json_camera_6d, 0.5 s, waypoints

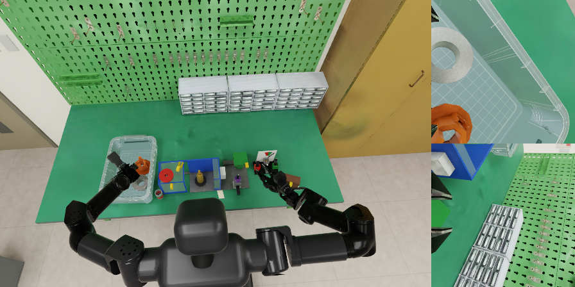R 228 129 1249, -54 -54 64, 78 -60 16, 34. L -524 174 1419, -45 13 88, 65 -63 43, 106. Camera 1425, -1 -53 -85
{"right": {"position": [0.228, 0.129, 1.249], "rotation": [-0.302, -0.589, -0.749, 0.784, -0.601, 0.157], "gripper": 0.034}, "left": {"position": [-0.524, 0.174, 1.419], "rotation": [-0.607, -0.768, -0.203, 0.652, -0.628, 0.425], "gripper": 0.106}}

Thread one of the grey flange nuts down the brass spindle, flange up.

{"right": {"position": [0.228, 0.130, 1.249], "rotation": [-0.307, -0.585, -0.751, 0.783, -0.603, 0.149], "gripper": 0.034}, "left": {"position": [-0.532, 0.218, 1.439], "rotation": [-0.679, -0.650, -0.340, 0.480, -0.744, 0.465], "gripper": 0.106}}
